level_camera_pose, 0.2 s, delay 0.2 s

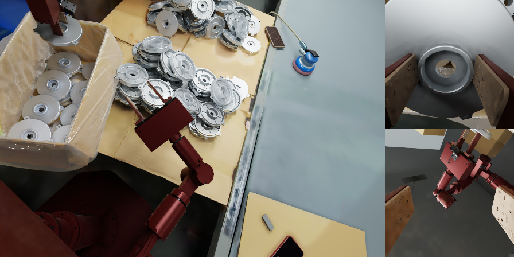R -44 479 310, -68 -31 66, -72 41 -55, 62. L -293 491 520, -8 100 1, 1 1 -100, 43. Camera 759, 18 89 41, 98 -20 0
R489620328432469566428541445062 L427623380492600501501501400043

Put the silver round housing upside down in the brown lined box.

L431647381492600501503501400000
